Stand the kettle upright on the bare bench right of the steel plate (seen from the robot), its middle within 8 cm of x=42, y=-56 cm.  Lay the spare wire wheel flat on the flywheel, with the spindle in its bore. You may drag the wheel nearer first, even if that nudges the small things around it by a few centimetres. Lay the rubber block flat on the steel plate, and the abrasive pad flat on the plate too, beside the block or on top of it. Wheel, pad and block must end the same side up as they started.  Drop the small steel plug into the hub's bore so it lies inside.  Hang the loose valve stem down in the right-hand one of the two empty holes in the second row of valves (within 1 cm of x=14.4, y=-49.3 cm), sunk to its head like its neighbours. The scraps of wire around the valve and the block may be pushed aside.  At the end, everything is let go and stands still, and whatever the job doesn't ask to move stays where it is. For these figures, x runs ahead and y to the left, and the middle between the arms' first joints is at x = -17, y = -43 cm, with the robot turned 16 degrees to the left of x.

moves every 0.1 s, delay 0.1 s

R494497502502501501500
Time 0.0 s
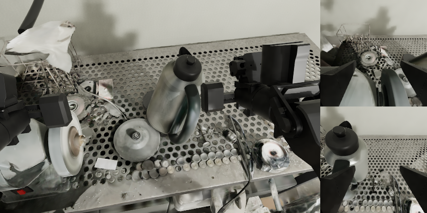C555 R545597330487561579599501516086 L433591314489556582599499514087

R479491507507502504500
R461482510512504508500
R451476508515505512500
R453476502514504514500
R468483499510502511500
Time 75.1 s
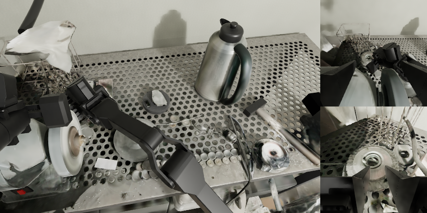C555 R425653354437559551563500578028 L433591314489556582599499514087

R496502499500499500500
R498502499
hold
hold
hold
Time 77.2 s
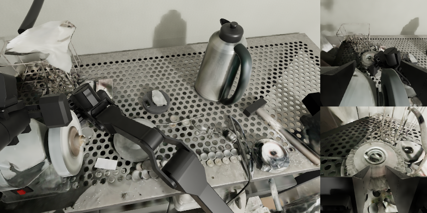C555 R426658352434556550561501579028 L433591314489556582599499514087

R501504500
R505508499499500499540
R507510498500500499540
R512509496500501499529
R514506494500501499508
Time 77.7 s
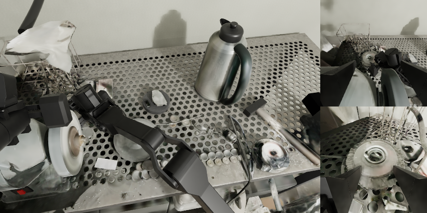C555 R428659352434556551561501579071 L433591314489556582599499514087

R511507494
R512506495
R514505494
R512506495
R512505495
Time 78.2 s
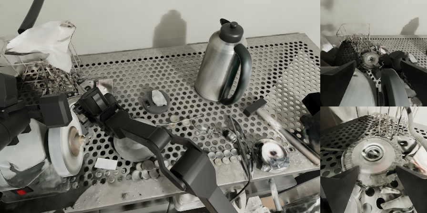C555 R434659349434556551562501579071 L433591314489556582599499514087

R513504494
R511505495
R505492502497504500500
R501481507496509500500
R500483510496512501500
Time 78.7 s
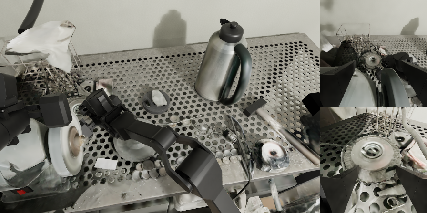C555 R438658349439559552566502575071 L433591314489556582599499514087

R499489509497511502500
R498494508497509502500
R498496507497508501500
R498495507498507501500
R498495506498507501500
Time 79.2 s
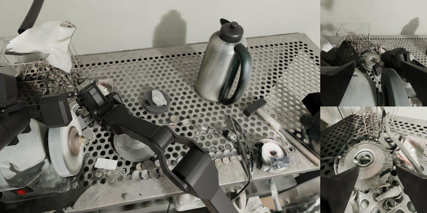C555 R437655353447561558577507563071 L433591314489556582599499514087

R499495506499506501500
R499495505499506501500
R498495505498505501500
R498495505498505501500
R499496503499503501500
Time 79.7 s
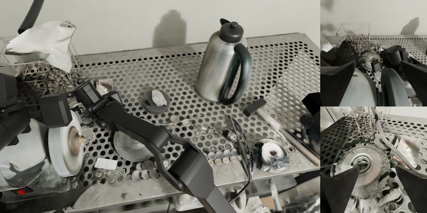C555 R437654355452563561583509555071 L433591314489556582599499514087

R500497503500504501500
R499496504499505501500
R498495505499505501500
R498495505499505501500
R499496505499505502500
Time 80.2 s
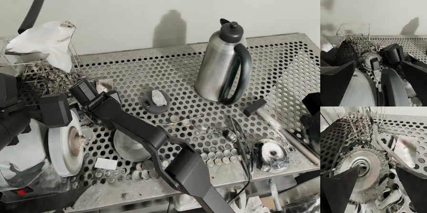C555 R437654357457564563587510549071 L433591314489556582599499514087

R499496505498506502500
R498495504498505501500
R499495502
R499497501
hold
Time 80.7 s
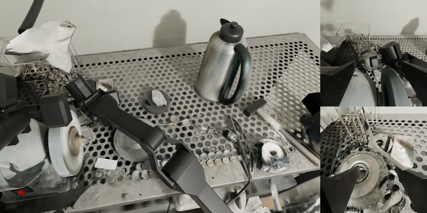C555 R437653358460566564590512543071 L433591314489556582599499514087

R499497500
R499497500
R499497500
R499496500
hold
hold
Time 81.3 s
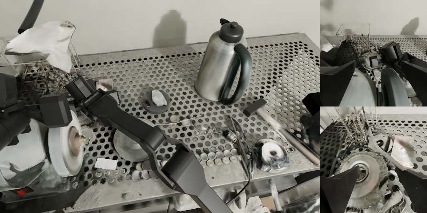C555 R436653358460565564590513543071 L433591314489556582599499514087

hold
hold
R497505502502499501500
R495510503503498502500
R494514503504497502500
R494512502503497501500
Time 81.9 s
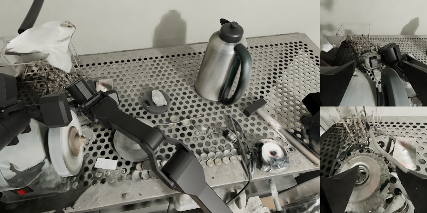C555 R435655359457562566588513545071 L433591314489556582599499514087

R496512501
R498512500
R499511500
R500510499
R501505500500500500492
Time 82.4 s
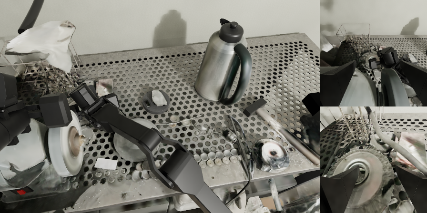C555 R434660360456561566587513547071 L433591314489556582599499514087

R499502500500500500492
R499500500
hold
hold
hold
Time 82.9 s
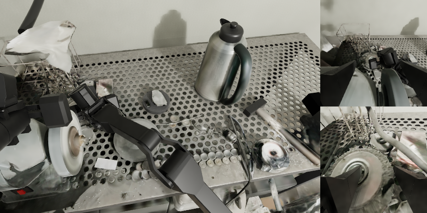C555 R434661360456561566587513547061 L433591314489556582599499514087

R501500500500500500460
R501501500500500500460
R501501500500500500460
R501501500499500500460
R500501499499500500460
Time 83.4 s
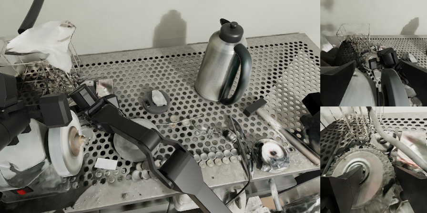C555 R434660360455561566587513547057 L433591314489556582599499514087

R503487496500493500490
R506472493501486500490
R508474491501483500490
R505476490501482501490
R505483489501482501490
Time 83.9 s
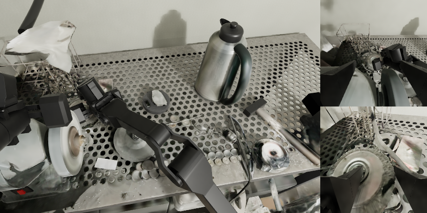C555 R437654357444562555577513563056 L433591314489556582599499514087

R506486489501482501490
R507485489501482501490
R507483489501482501490
R503487494501490501490
R500492498500497502490
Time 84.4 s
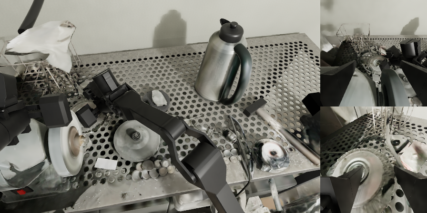C555 R441650352431562537555513582056 L433591314489556582599499514087

R498494500
R498494500
R498494500
R499493500
R499496499
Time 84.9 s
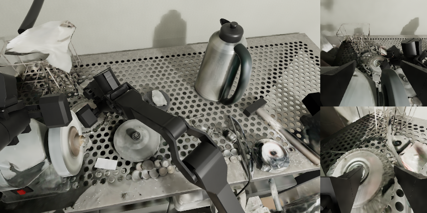C555 R441650352431562537556514582056 L433591314489556582599499514087

R499497500
hold
hold
hold
hold
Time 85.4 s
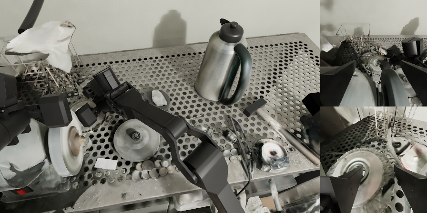C555 R441649352430561537556514582056 L433591314489556582599499514087

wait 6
R502500499
R508498499500502499490
R515495498500505499490
R522492497500507500490
R530492495500509500490
R536492491500510500490
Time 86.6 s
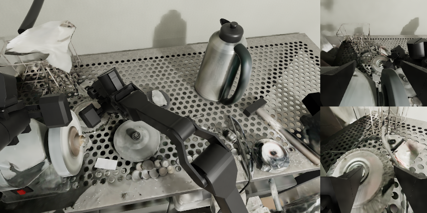C555 R449646350434562543562514577056 L433591314489556582599499514087

R541493488501511500490
R544495485501512500490
R546497483500512501490
R547499481500512501490
R546502479500512501490
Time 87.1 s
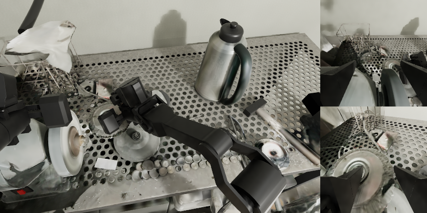C555 R471644342443561555576514563056 L433591314489556582599499514087

R543504479501511500490
R539505481501510500490
R532505483500508501490
R524504487500506501490
R514502492500503500490
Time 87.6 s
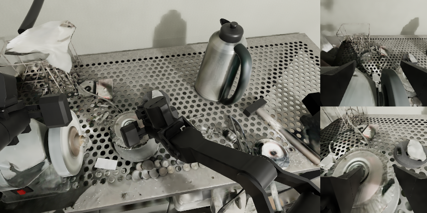C555 R488646332452561564585514551056 L433591314489556582599499514087

R506500497
hold
hold
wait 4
R500501501
R500504501
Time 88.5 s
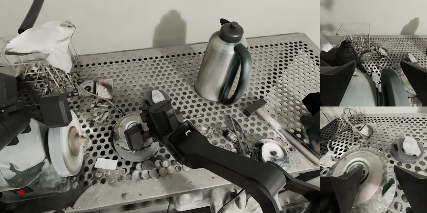C555 R490646332453561564586514550056 L433591314489556582599499514087

R500505501
R500506500
R500506500
R500505500
R500505500
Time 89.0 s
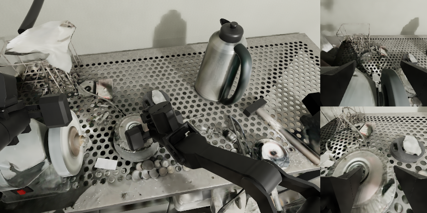C555 R490648332453560565586513549056 L433591314489556582599499514087

R500505500
R500506500
R500506500
R500505500
R500505500
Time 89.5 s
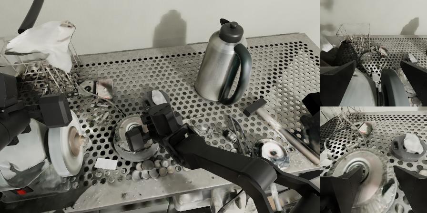C555 R490650332453560565586514549056 L433591314489556582599499514087

R500505500
R500506500
R500506500
R500506500
R501506499
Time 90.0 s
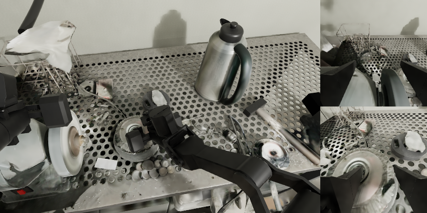C555 R490652332453560565586513549056 L433591314489556582599499514087

R500505499
R500505499
R500505500
R500506500
R500507500
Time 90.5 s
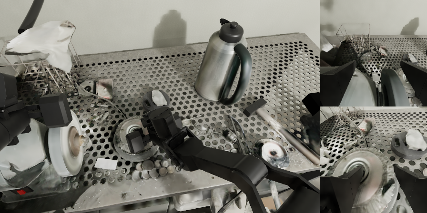C555 R489654332453559565586514550056 L433591314489556582599499514087

R501508499
R500500500500500500490
R500500500
R501502500
R501502500
